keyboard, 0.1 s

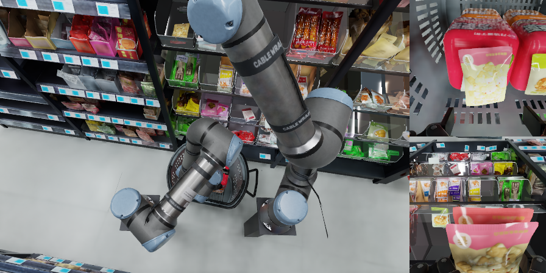R 26 403 621, 9 85 52, -99 0 17, 73. L 66 1374 493, 8 88 47, -99 1 17, 88. Camera 1775, -1 88 47, 100 1 0

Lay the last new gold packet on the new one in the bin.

R> x1 L> f4
